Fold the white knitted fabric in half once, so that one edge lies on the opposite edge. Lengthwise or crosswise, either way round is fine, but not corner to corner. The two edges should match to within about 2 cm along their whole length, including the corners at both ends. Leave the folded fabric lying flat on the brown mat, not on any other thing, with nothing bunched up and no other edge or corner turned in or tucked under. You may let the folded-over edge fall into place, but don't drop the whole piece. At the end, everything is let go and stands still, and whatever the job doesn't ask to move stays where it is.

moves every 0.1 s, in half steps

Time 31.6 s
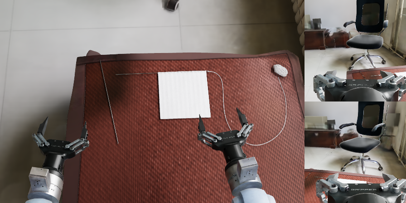C566 R549761363479526594598503521104e569756202 L445763359511526596599503488104e435755195

R490514525490502497492
R481528550482504495492
R471528560482506495483e511514589
R471536558481506493487e517510591
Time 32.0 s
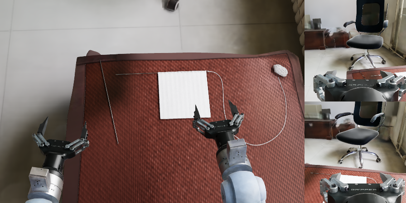C566 R545767372484538591599502517091e570758214 L445763359511526596599503488104e435755195

R470536552479504491491
R466536550479504493485
R461538549479504495487
R471548548478504487491e610444643
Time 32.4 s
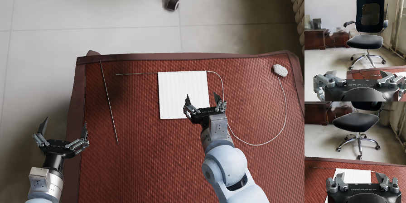C566 R539775382489552584599501512074e584754237 L445763359511526596599503488104e435755195

R463544545480504487486e548452630
R459544543479504491488
R462540541481504491491
R463542535479506491486e481460600
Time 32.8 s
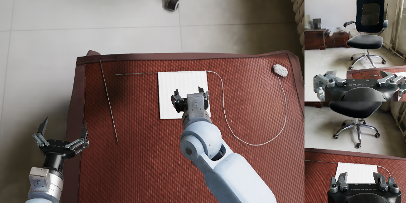C566 R530784389495566575600497509060e586746260 L445763359511526596599503488104e435755195

R457546530479506491487e471458599
R461540533481504491491
R458544526481504493486
R463542521481506493488
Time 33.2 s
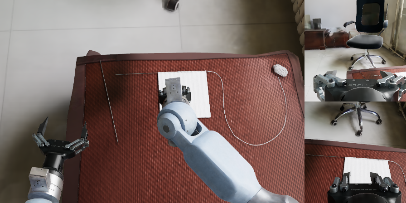C566 R520793394501576565600494506044e578740276 L445763359511526596599503488104e435755195

R467536517485506492492e453466558
R477528517489504492500
R484524512491502495492
R487520504490502497492
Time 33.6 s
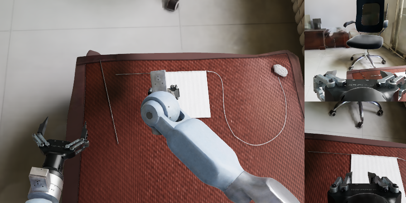C566 R515799397505581559599490505035e570735284 L445763359511526596599503488104e435755195

R488516502492502497494e489470533
R489512504e497466534
R497508510499502496500
R497510504496502497500
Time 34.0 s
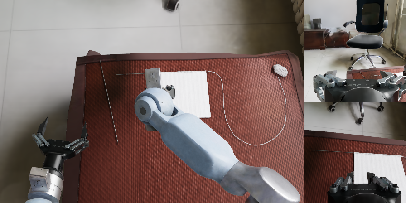C566 R512802397507583556599489504032e568730289 L445763359511526596599503488104e435755195

R492510503494502499500
R492510503e492468527
R495506503e504464529
R507498507
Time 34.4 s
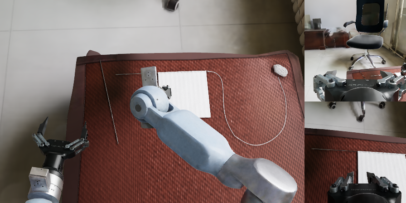C566 R510803398507584554599489504032e566726293 L445763359511526596599503488104e435755195

R508500503
hold
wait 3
R500514498
R501526494
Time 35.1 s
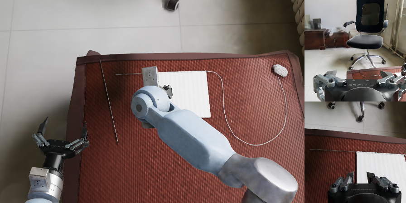C566 R511804398507584554599489504032e567726293 L445763359511526596599503488104e435755195

R501526492
R499524494e500480516
R497520495e499472520
R506512503501500496500
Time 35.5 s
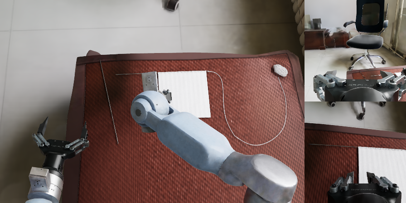C566 R511809397507584554599489503032e567723295 L445763359511526596599503488104e435755195

R504514501
R498512500
R498512500e498484512
R498516498e498480514
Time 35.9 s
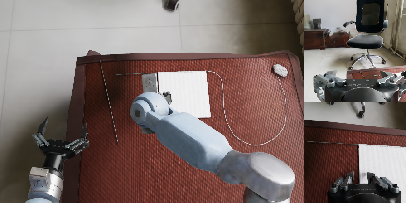C566 R511812396507584553599489503032e566722296 L445763359511526596599503488104e435755195

R504506503
R502502500500500498468
R500500500500500500468
R496502497500500500479
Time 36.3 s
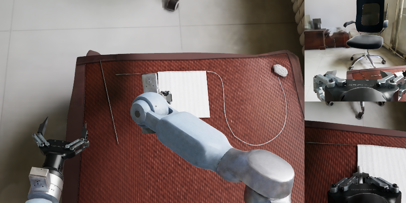C566 R511812397508584554599489503009e566721296 L445763359511526596599503488104e435755195

R499504496498500500492
R499504496498500500492
R498502498500500500492
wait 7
R500484498499500506492
R500466498498500512492
